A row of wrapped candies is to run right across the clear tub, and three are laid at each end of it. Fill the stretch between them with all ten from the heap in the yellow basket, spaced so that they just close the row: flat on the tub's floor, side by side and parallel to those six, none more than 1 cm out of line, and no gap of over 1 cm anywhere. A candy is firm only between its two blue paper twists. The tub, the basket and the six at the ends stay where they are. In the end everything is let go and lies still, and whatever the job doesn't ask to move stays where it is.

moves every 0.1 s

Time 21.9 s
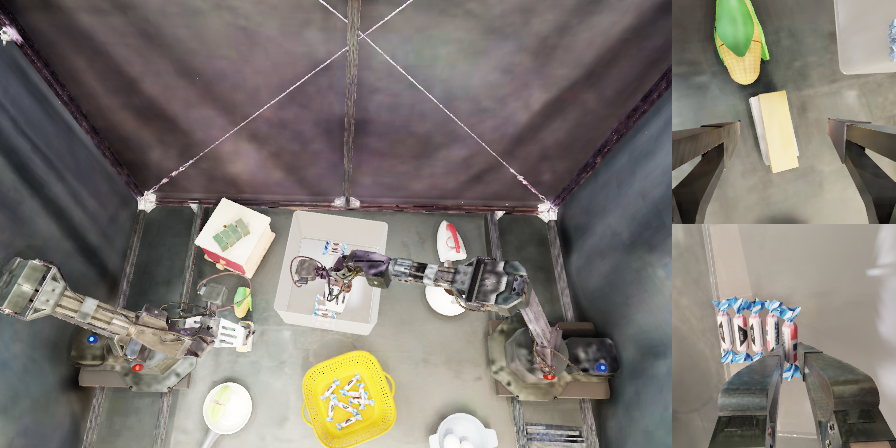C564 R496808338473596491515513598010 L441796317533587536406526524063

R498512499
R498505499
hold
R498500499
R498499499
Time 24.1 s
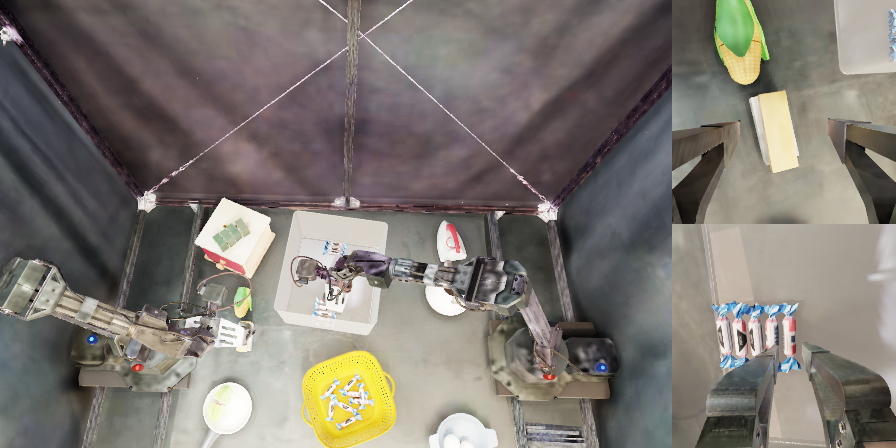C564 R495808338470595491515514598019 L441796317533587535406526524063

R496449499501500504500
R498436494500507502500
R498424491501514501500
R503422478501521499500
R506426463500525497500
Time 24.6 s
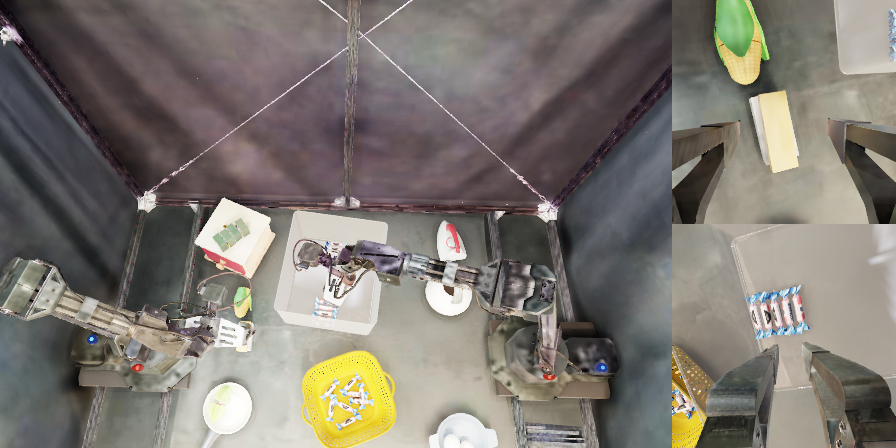C564 R498786337471596496533514593019 L441796317533587535406526524063

R511446448500527496506
R515464441501529496506
R518485439501529496500
R520499440500529495500
R521511443500529494500
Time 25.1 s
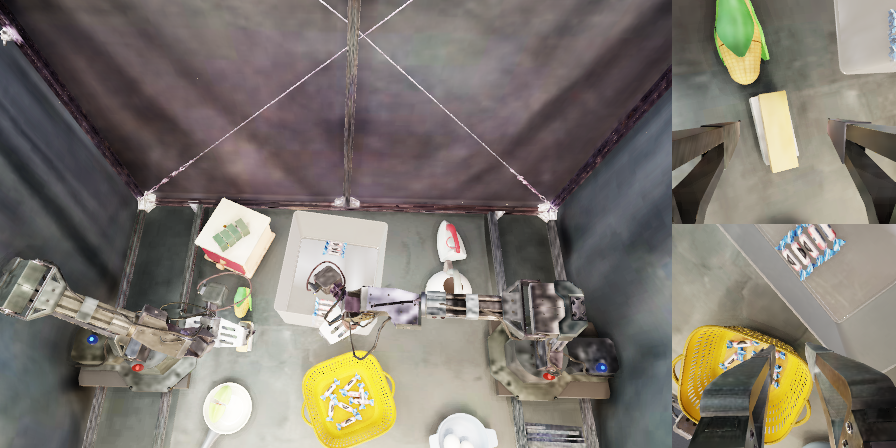C564 R504773312479598505574512566024 L441796317533587535406526524063

R521516444500530494500
R521524444500530494500
R521530443500530494500
R520539447500526494500
R519549451500523494500
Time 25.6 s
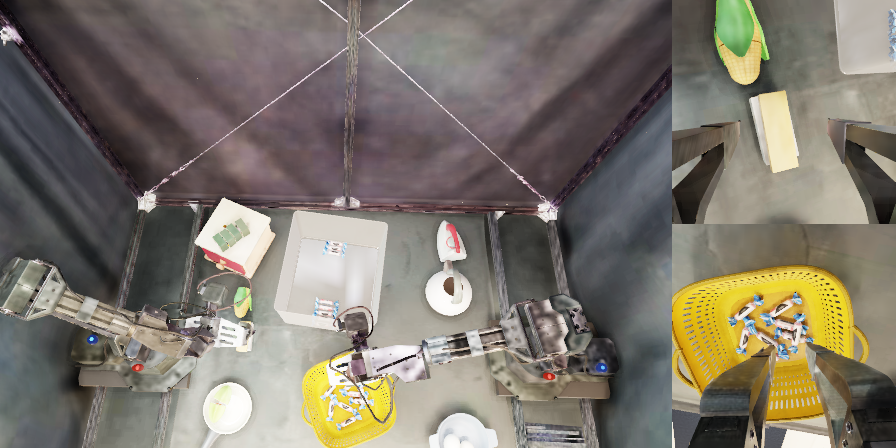C564 R514786286493599509598505517024 L441796317533587535406526524063

R514551464501516495500
R510547476501511496500
R506537487501505497500
R504529494
R503517496
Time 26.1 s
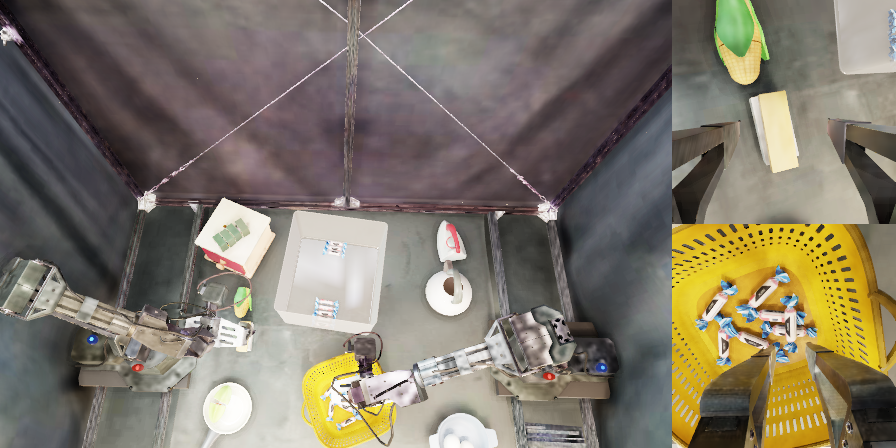C564 R516801278498600509600502503024 L441796317533587535406526524063

R503510496
R503507497
R503506497
R503505497
R502504498
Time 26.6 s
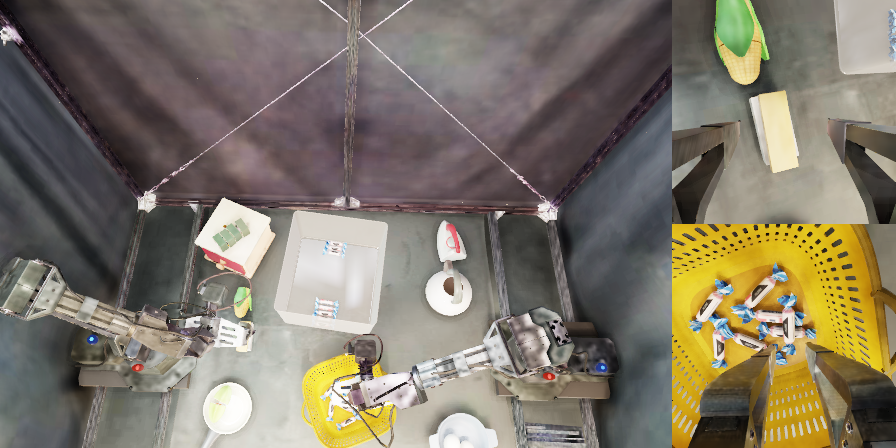C564 R517802277498600510600501504024 L441796317533587536406526524063

R501502499
R501502500
hold
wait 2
R499507500
R499515501500499500500
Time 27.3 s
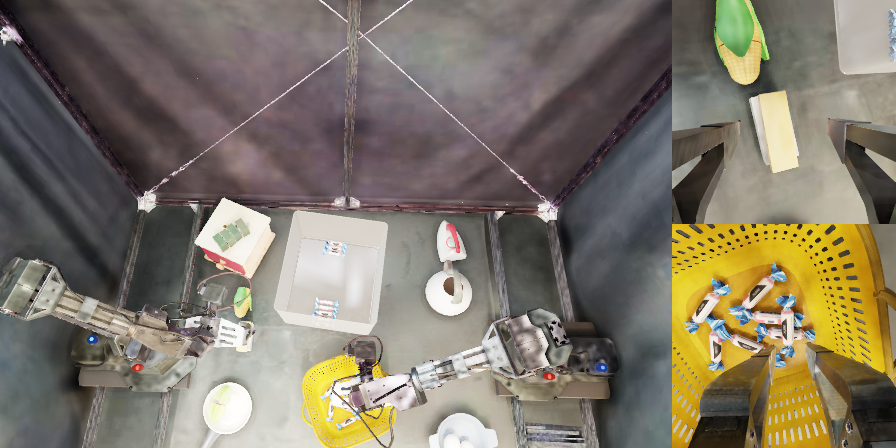C564 R517804277499599510600501504024 L441796317533587536406526524063

R499518501
R499519502
R499515502
R499512503
R499505503
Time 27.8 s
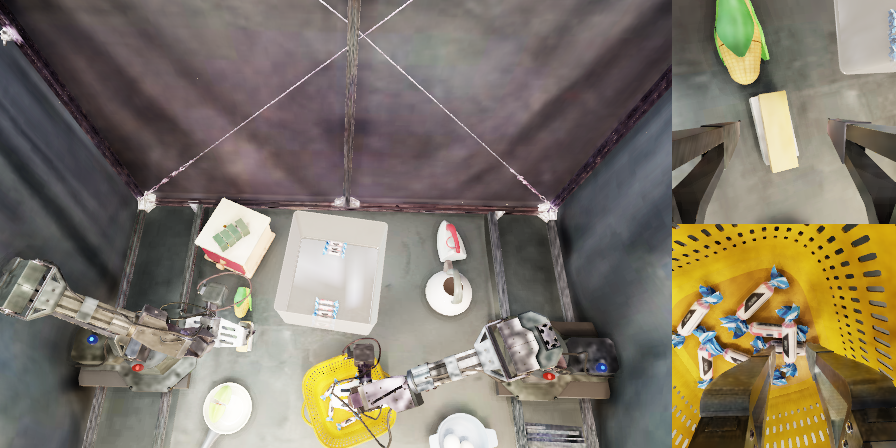C564 R517811277499599510600501505024 L441796317533587536406526524063

R499502503
R499500502
R499500502
R500500502
hold
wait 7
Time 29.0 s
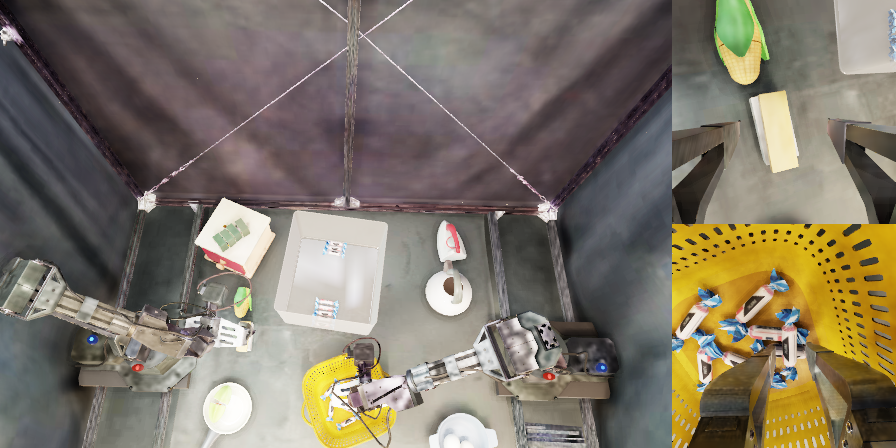C564 R517811277499599510600501505024 L441796317533587536406526524063

R500500500500500500482
R499499500500500500482
R500500500500500500492
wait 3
R498495500499500501500
R497491500499500502500
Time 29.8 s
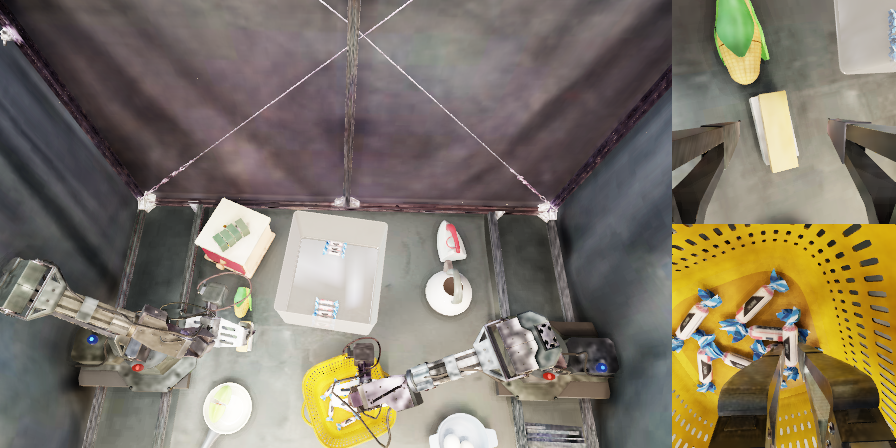C564 R517811277499600510600501505009 L441796317533587536406526524063

R494483499499500505500
R492474498498499507491
R493461501500496505491
R495451506501493503491
R493440522503488501491
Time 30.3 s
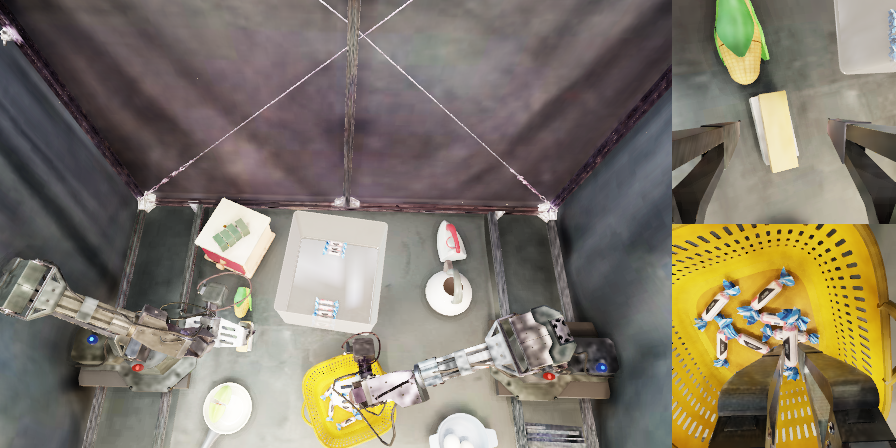C564 R516802278495599510600504509009 L441796317533587536406526524063

R490432536504484501491
R487435552506480500492
R486440561507477500492
R485446567508473500492
R485451570508471500492
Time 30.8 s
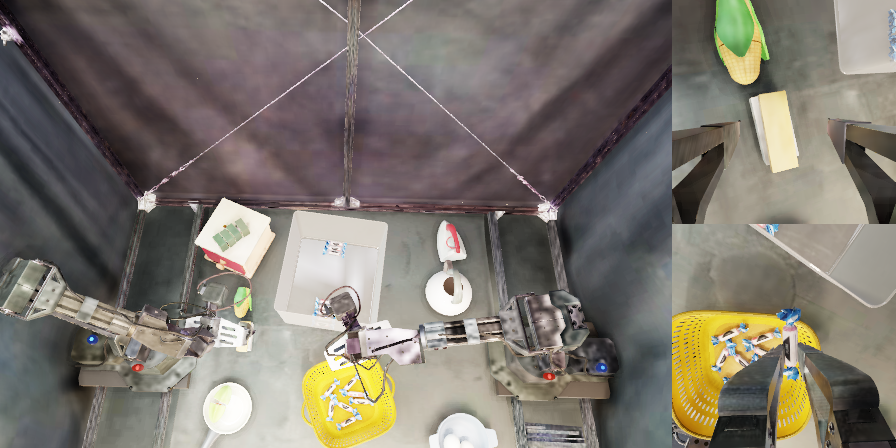C564 R512779300495598517590497544009 L441796317533587536406526524063

R485458573509470500492
R485462576509470500492
R485471578509470499492
R484480579510470499492
R484499578509472499492
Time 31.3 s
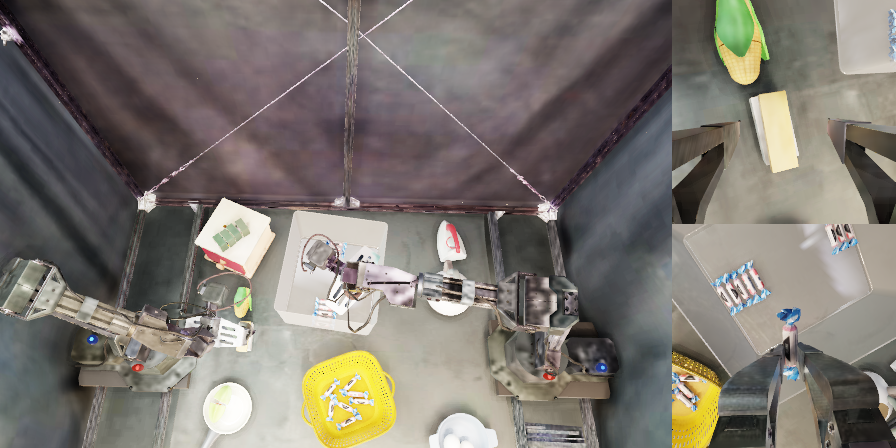C564 R507766338487596527553484584009 L441796317533587536406526524063

R483511576509473499492
R484532565508475500492
R486548555507477500492
R489563536505482500492
R493571523504487500492
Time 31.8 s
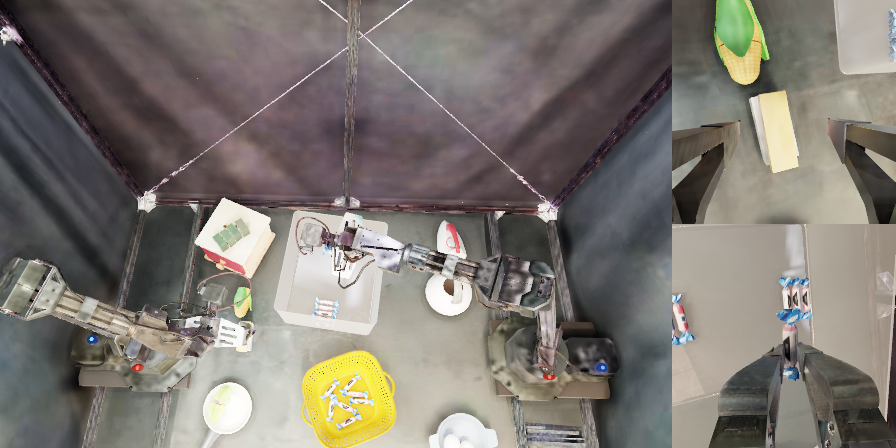C564 R503781363480593531522473594009 L441796317533587536406526524063

R494564510502492500492
R495554505501496501492
R496538502
R497527502
R497514501
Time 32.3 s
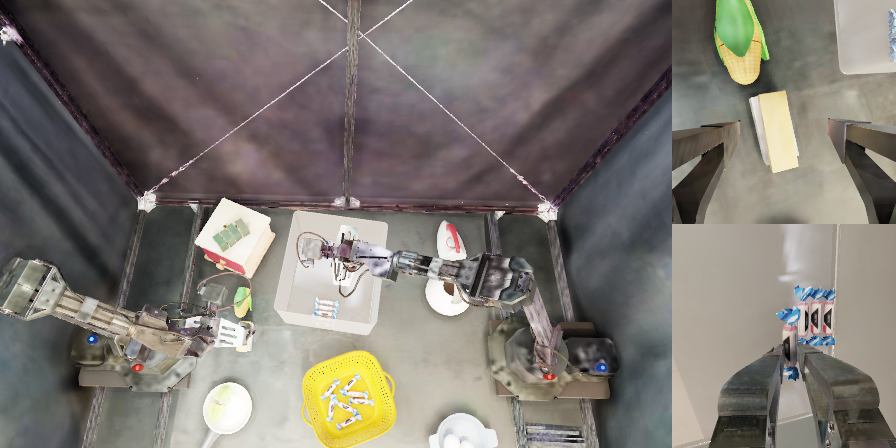C564 R502803366478592532514471595009 L441796317533587536406526524063

R498506500
R498501500
hold
R498500500
R497499500
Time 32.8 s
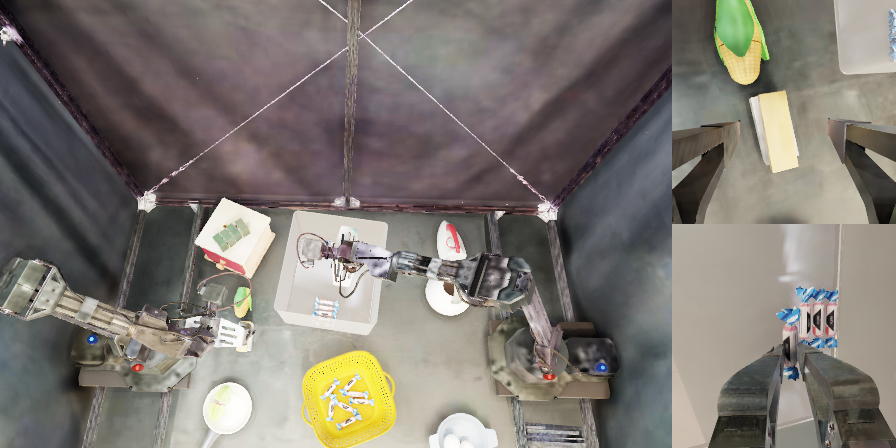C564 R502805366478592532515471595009 L441796317533587536406526524063

hold
hold
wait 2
R497504503
R495508506
R493511508
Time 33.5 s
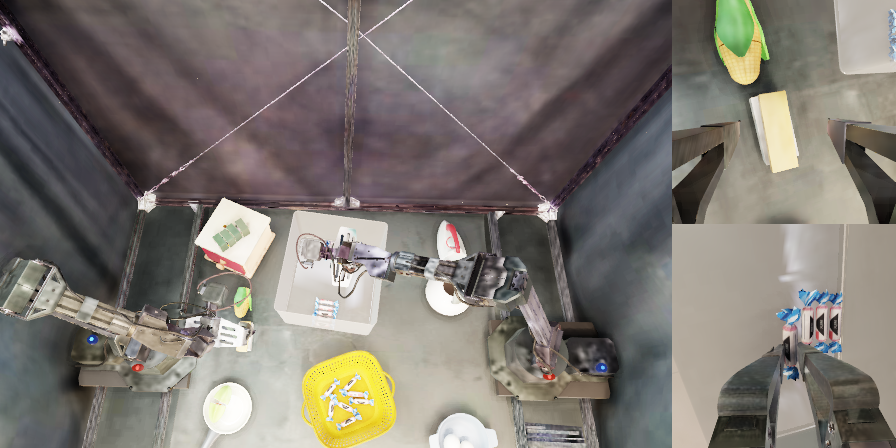C564 R501808367478592532515471595009 L441796317533587536406526524063

R494511508
R495508506
R496506504
R497502502
R498500502
